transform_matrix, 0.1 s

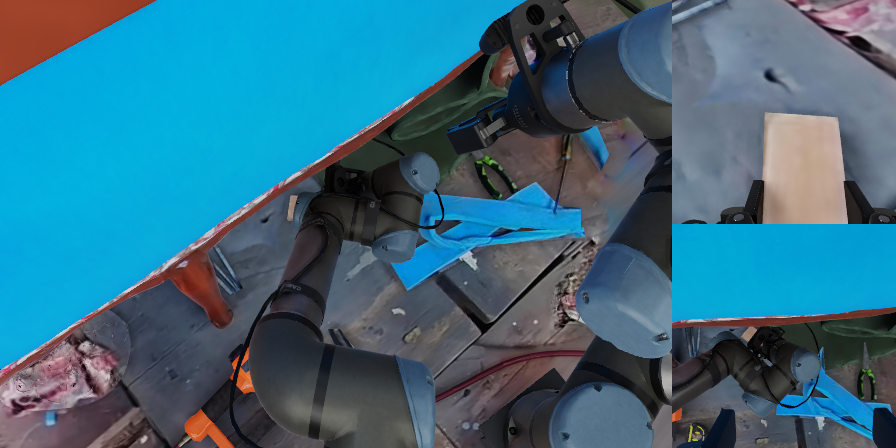R 374 -368 626, 46 -1 -89, -1 -100 0, 87. L 608 -267 36, 46 46 -76, 79 -61 11, 54. Camera 153 0 1268, 30 -21 -93, -57 -82 0
right matrix: 0.887 -0.014 0.462 0.374 -0.011 -1.000 -0.009 -0.368 0.462 0.003 -0.887 0.626; gripper: 0.087
left matrix: 0.410 0.788 0.459 0.608 0.653 -0.605 0.456 -0.267 0.637 0.112 -0.762 0.036; gripper: 0.054

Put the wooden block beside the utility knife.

left matrix: 0.411 0.788 0.458 0.609 0.652 -0.605 0.456 -0.268 0.637 0.112 -0.763 0.042; gripper: 0.014
